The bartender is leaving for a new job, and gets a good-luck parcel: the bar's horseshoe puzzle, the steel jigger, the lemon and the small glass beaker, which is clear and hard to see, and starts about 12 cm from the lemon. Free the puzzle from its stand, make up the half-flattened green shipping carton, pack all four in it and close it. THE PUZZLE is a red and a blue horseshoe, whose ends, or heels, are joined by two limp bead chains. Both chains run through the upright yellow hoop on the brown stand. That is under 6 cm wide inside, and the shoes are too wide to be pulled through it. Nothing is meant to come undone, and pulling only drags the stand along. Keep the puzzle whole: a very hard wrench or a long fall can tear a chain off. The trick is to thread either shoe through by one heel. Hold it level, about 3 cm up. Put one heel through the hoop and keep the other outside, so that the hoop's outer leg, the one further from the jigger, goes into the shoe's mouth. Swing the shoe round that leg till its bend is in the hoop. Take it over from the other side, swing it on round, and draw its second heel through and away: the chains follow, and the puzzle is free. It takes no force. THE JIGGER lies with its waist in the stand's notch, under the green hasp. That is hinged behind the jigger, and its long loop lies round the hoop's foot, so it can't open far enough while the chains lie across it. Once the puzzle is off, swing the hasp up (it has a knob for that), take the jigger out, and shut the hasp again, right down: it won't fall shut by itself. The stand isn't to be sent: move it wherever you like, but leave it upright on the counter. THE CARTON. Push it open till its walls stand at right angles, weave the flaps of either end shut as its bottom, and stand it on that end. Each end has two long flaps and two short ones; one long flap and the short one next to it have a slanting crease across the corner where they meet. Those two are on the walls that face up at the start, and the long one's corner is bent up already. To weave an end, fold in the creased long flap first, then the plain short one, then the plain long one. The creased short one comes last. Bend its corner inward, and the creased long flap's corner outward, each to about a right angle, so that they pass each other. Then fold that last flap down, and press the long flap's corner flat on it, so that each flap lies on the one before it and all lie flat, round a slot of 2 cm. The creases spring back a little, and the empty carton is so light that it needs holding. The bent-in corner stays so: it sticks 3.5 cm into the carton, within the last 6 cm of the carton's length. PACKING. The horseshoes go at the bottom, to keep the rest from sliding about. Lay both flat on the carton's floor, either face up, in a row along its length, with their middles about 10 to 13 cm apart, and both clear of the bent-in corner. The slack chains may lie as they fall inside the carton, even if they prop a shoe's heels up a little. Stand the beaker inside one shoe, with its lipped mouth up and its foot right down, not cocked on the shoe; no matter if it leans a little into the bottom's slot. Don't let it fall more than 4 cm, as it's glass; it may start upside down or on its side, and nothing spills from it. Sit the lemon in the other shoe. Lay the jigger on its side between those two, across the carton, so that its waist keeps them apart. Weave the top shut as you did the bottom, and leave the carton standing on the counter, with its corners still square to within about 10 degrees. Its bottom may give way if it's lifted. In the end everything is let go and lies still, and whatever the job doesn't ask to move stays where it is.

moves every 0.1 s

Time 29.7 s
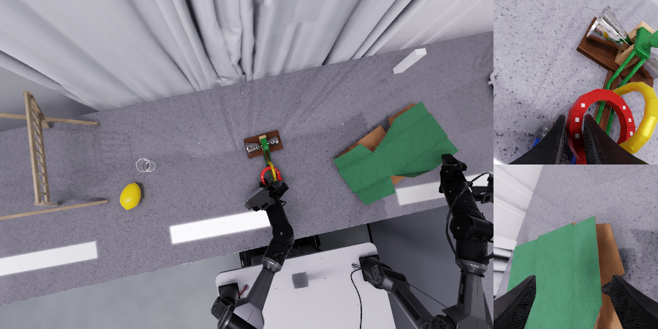C586 R658680263526560576541565435071 L515711252480569569573463558017

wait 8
L501501498497495499490
L502501496495490497490
L504501495493486496490
L507505493492486496490
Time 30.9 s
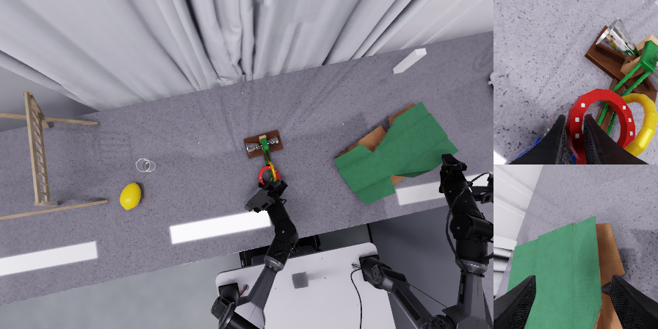C586 R658680263526560576541565435071 L514709251473572564564463568017

L509508493491486497490
L510508493492487496490
L509507495494492497490
L509506497497497498490
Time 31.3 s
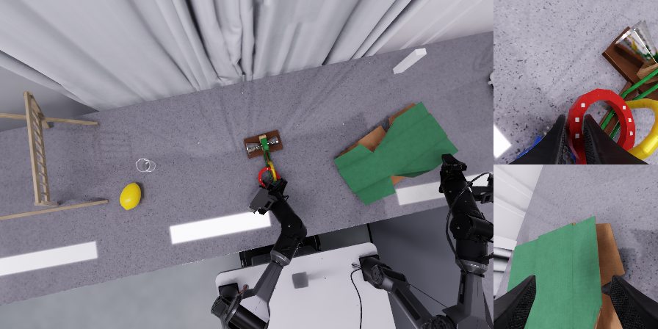C586 R658680263526560576541565435071 L515710249467577555552467579017

L503505502
L497504506499500500490
L491505508
L487505510
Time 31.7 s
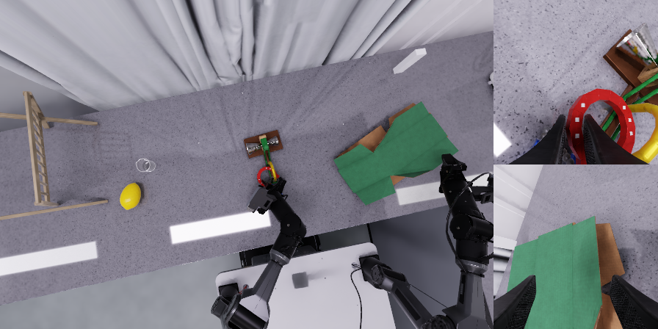C586 R658680263526560576541565435071 L513710250466577554551467579016

L485506506
L484506501
L483506495
L482503491
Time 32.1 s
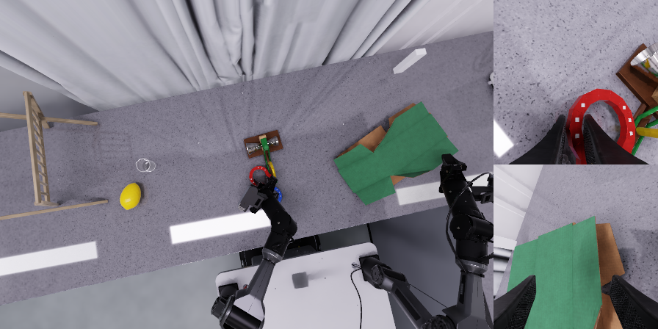C586 R658680263526560576541565435071 L506711250465578552549468581016

L478502486
L474502482
L471502479500501500490
L470503477
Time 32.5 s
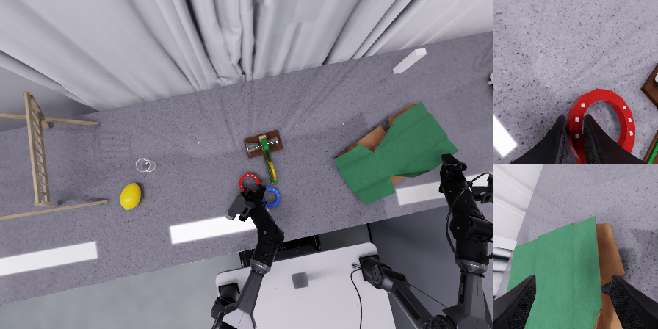C586 R658680263526560576541565435071 L496711242465578552549468581016

L479503484
L479504484501501500490
L477505482500500500490
L474506479
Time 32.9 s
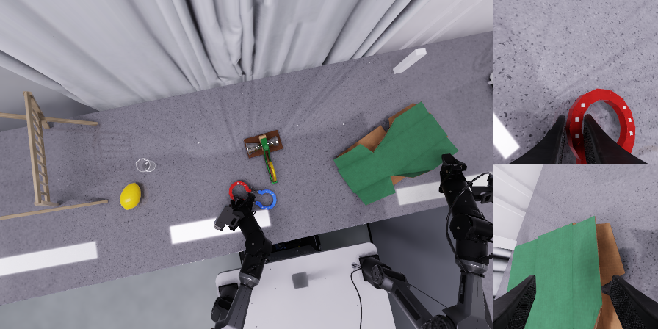C586 R658680263526560576541565435071 L487710235465578552548467581016

L472506477500499500490
L470506476499499500490
L471507478499499500490
L472507478499499500490
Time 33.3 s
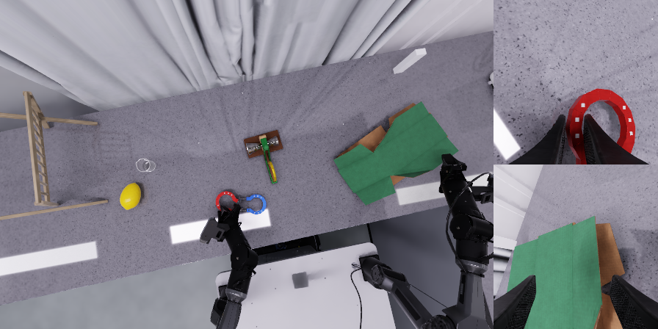C586 R658680263526560576541565435071 L476709226462577551543467584016

L472509477
L473509478498501501490
L473509478498501501490
L472509478498500500490
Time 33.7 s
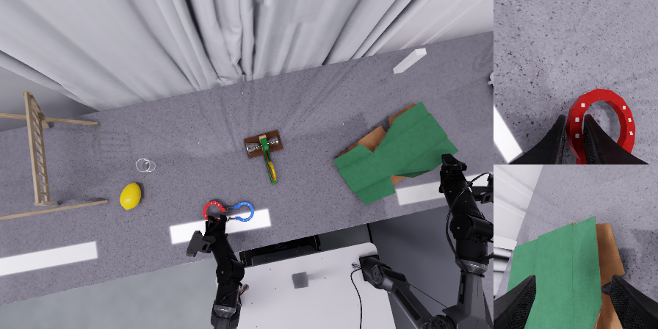C586 R658680263526560576541565435071 L465709217460577550541466585016

L474509479
L474510479498500499490
L474511479
L476511480498500498490
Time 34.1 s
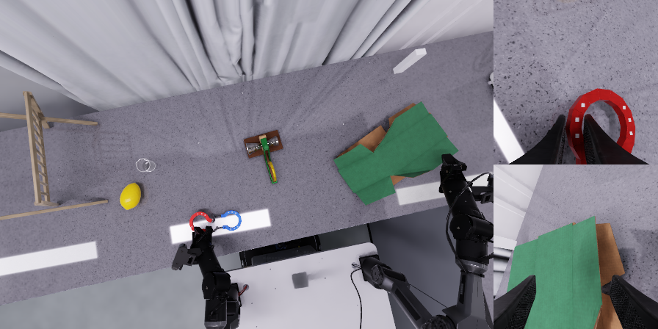C586 R658680263526560576541565435071 L453708207457576548539467586016

L475511482498500498490
L473510483498499498490
L474510486499500498490
L472509488500499497490
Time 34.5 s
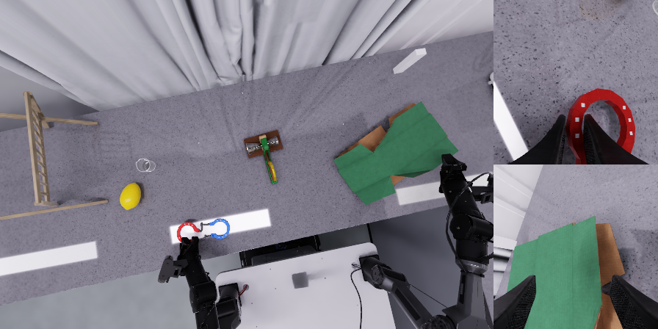C586 R658680263526560576541565435071 L442709198454577544534470589016

L470508491501498497490
L470507494502497497490
L467506496503496498490
L464505498504495498490
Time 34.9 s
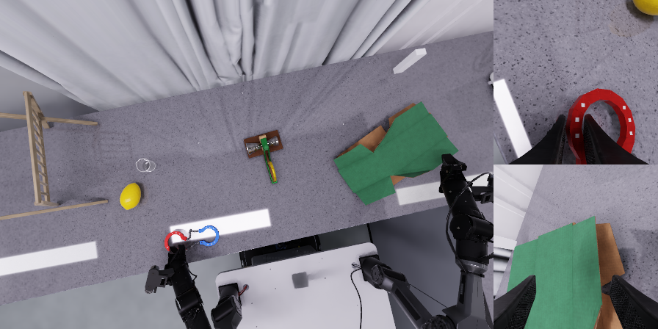C586 R658680263526560576541565435071 L432710190452579539528472592016

L462504501504495499490
L459503503505494499490
L456502503505494500490
L456501504506494500490
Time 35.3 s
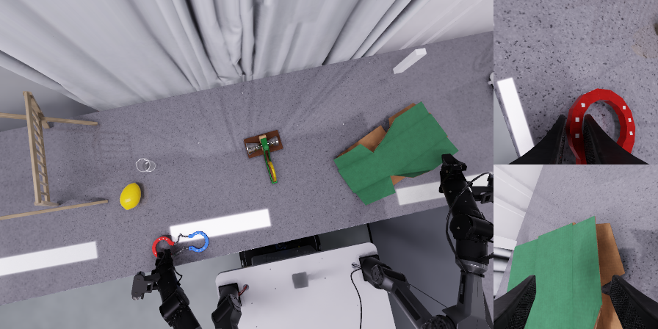C586 R658680263526560576541565435071 L421711185451580534521473594016

L454500505506494500490
L450499504507493501490
L452498505507493502490
L451497505507492503490
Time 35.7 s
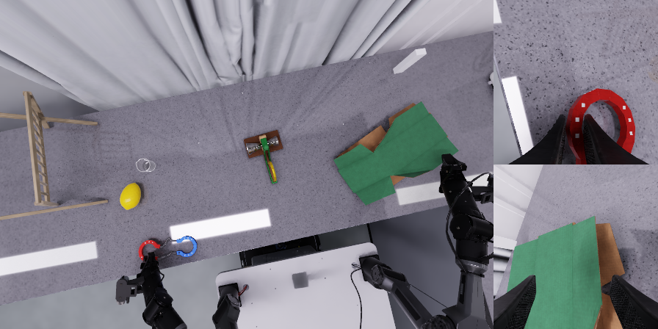C586 R658680263526560576541565435071 L409711181450581530514473595016

L448497504507492503490
L451496505507492503490
L452497504507493503490
L455497504507493503490
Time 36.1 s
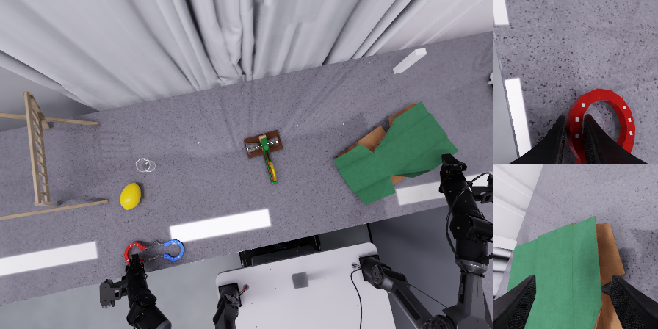C586 R658680263526560576541565435071 L397711179448581527508473596016

L459498505506494504490
L465498505506494503490
L474498507506495503490
L477501507506496503490
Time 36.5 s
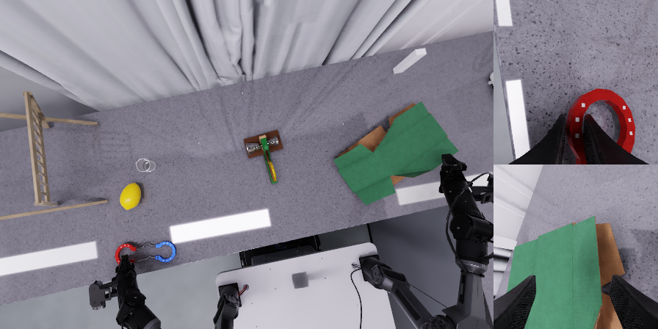C586 R658680263526560576541565435071 L390711178447581525505473596016

L478504507506497503490
L478505508506497504490
L478503508507497504490
L478501509507497505490
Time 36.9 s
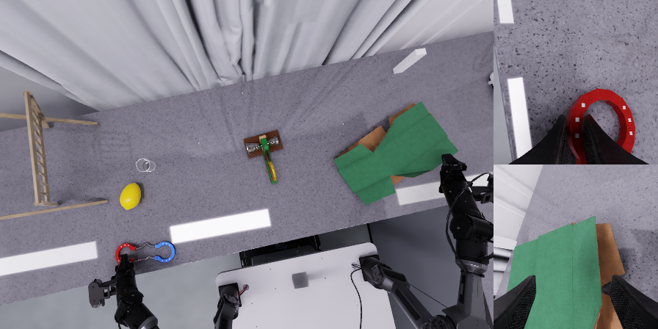C586 R658680263526560576541565435071 L388714178449582525504474596016

L478499509507497505490
L479499509507497505490
L479501508507497505490
L482501508507496505490
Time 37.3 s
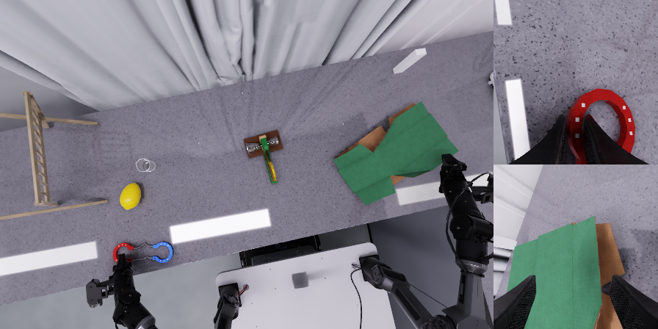C586 R658680263526560576541565435071 L386714178448581526505472596016

L484500507506496505490
L485500507506496504490
L486500506506497504490
L486500507506497504490
